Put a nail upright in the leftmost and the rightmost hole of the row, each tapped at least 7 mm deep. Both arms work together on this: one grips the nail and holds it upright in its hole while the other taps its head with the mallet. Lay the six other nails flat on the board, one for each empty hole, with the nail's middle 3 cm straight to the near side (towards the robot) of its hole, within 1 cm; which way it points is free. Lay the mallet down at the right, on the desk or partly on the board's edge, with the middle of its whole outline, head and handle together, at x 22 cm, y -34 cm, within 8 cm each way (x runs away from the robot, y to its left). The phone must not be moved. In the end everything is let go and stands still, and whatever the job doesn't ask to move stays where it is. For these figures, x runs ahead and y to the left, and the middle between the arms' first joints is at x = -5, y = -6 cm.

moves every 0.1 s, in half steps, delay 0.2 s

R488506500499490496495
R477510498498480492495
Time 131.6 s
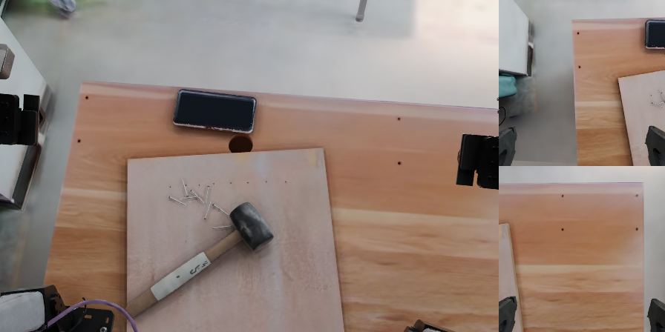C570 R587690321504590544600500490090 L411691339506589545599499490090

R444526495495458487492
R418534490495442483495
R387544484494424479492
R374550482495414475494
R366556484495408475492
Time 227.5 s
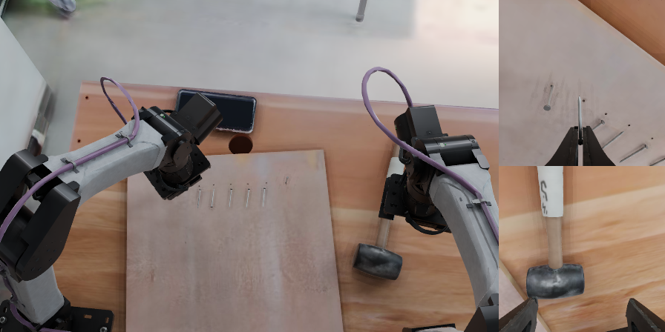C570 R568732310513599496595486474060 L468754332502600502585497553003

L509498472507612503498
L505518475506588501498
L507532484506566499498
L507526493505540497498
L506520499504522497498
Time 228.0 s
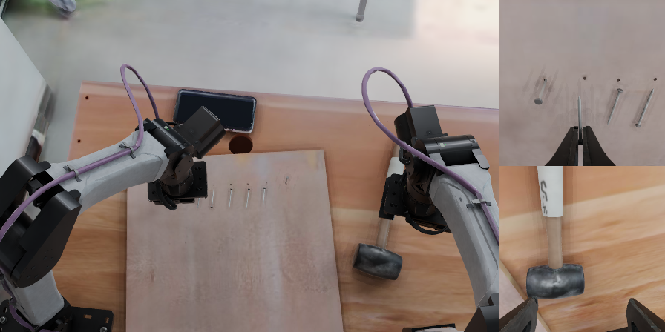C570 R568732310513599496595486474060 L467759325500600499600500498003

L509508502504512497498
L509504504504508499498
L509500502502508500498
L508500500502508500498
L506500501502508500498
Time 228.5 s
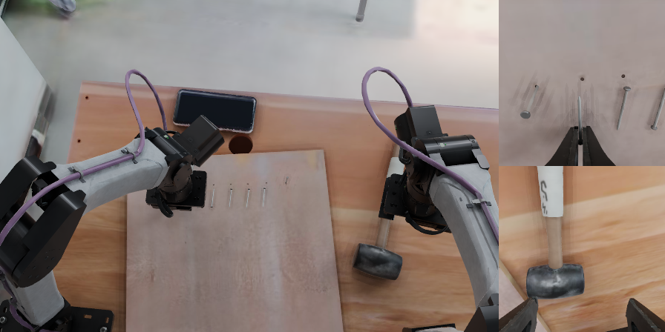C570 R568732310513599496595486474060 L467761325501600500600499494003

L507498503502508500498
L507498503502506500498
L505498503
L503498504
L503498505
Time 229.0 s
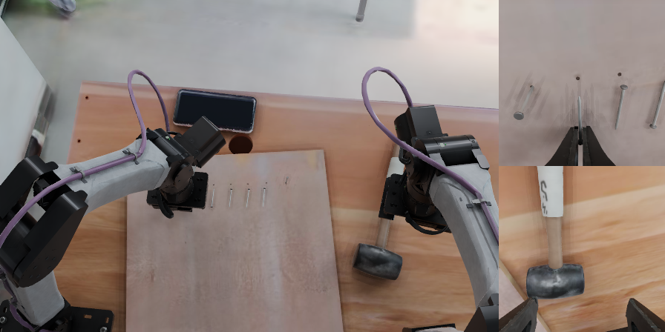C570 R568732310513599496595486474060 L467761324501600500600499491003

L503498505
L503498504
L503496504
L503496504
L503496504
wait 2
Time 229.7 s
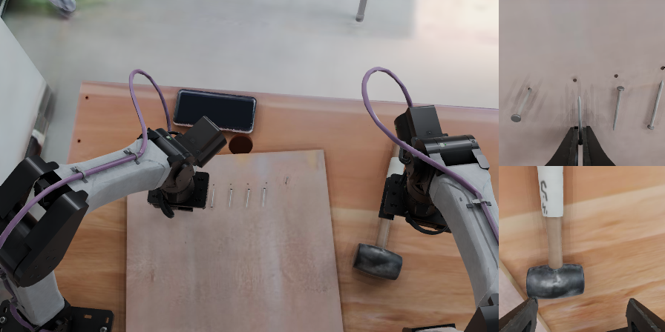C570 R568732310513599496595486474060 L468761325501600501600499490003

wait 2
L494510491496500503498
L489520486493500505498
L489524484491500508498
L486528482491500508498
L487524484491500508498
L487524484493500507498
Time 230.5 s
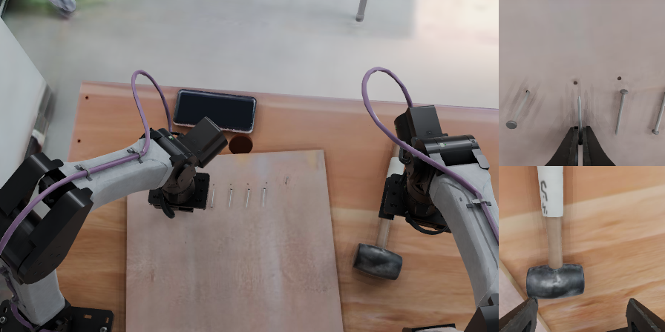C570 R568732310513599496595486474060 L467763324499600499600501490003

L487524484493500507514
L487522484493500507507
L489522484493500505500
L495524485492500502500
L493524485490500502500
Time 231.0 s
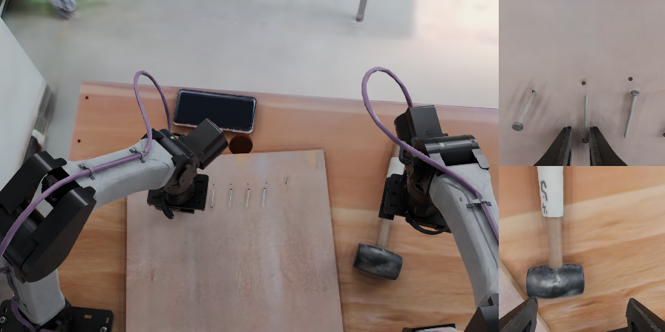C570 R568732310513599496595486474060 L467763324497600499599503490008

L491524484490500502500
L491522485492500502500
L498498490497500496510
L505474495504500491510
L506446501507500486516
L507418503509500484511
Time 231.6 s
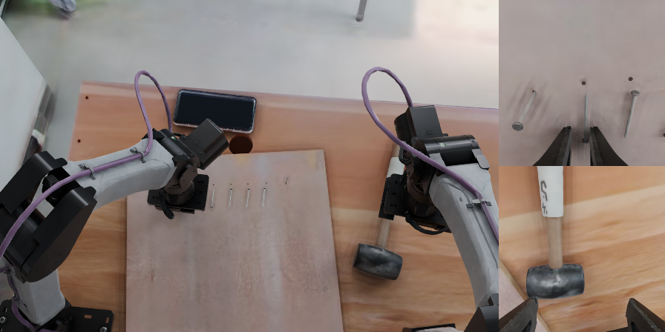C570 R568732310513599496595486474060 L467762325497600500599503490020

L488414502507504486516
L471422500502510491511
L437430500501512496516
L411430502500516498511
L393420503502516500516
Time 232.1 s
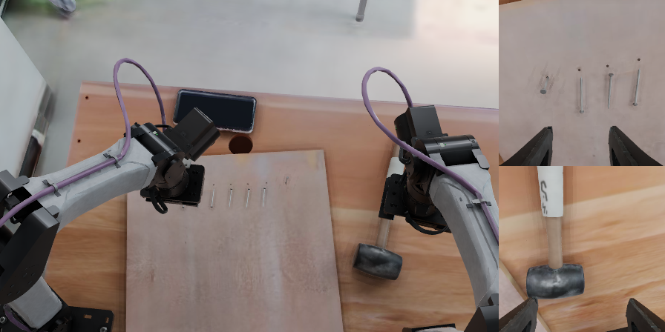C570 R568732310513599496595486474060 L464749327503600506599497487043

L381420497502518502511
L381422495503518504506
L381422497505518505500
L396424502507516505500
L408426510511514504500
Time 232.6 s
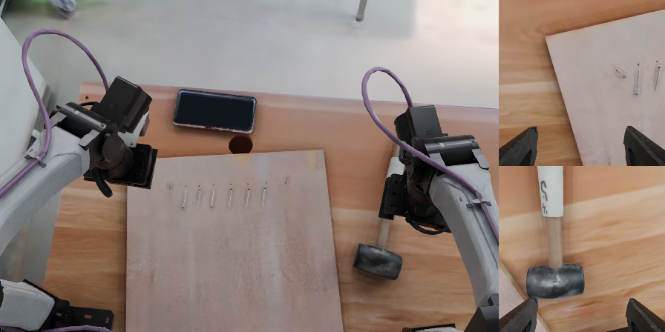C570 R568732310513599496595486474060 L440732332504599512599498484059

L436444509511510502500
L456460507509504502500
L480476500506504501500
L490484500
L496486499
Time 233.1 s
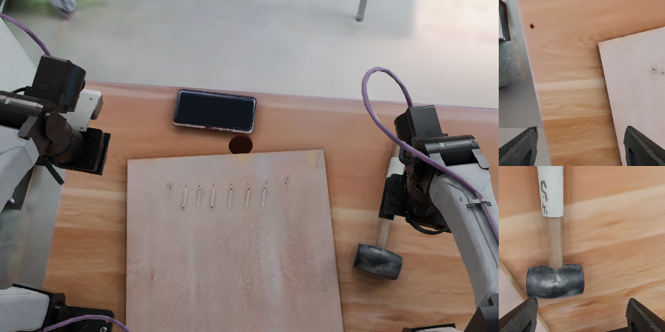C570 R568732310513599496595486474060 L429724334502599517598501482059

L496486499
L498486498
L496486501
L498488500
L500494500
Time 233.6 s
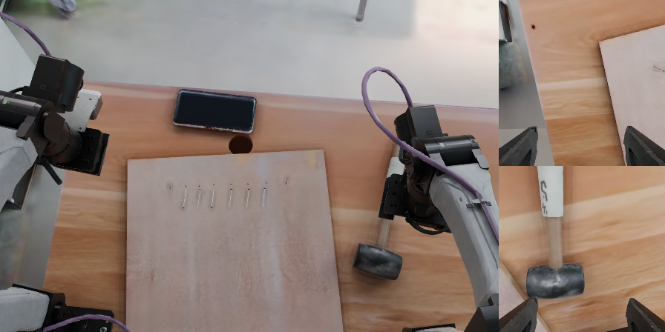C570 R568732310513599496595486474060 L429723334502598518598501481059

hold
hold
hold
hold
hold
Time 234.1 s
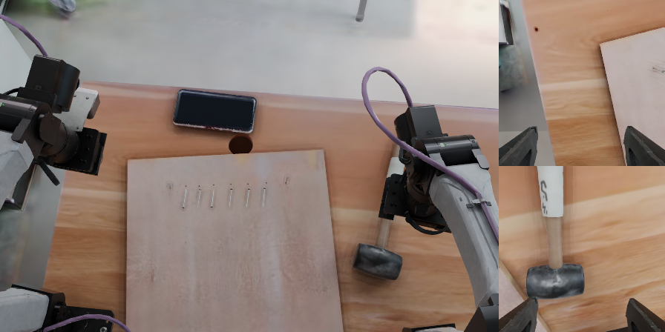C570 R568732310513599496595486474060 L428722334502598519598501481059

hold
hold
hold
hold
hold
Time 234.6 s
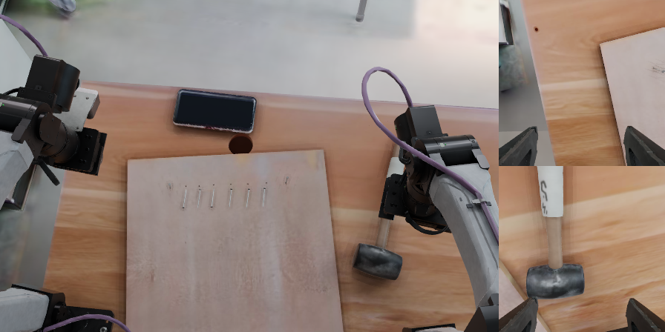C570 R568732310513599496595486474060 L428722334502598519598501481059

hold
hold
hold
hold
hold
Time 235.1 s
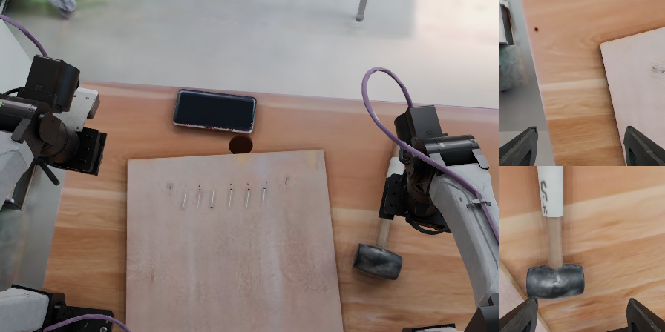C570 R568732310513599496595486474060 L428722334502598519598501481059

done
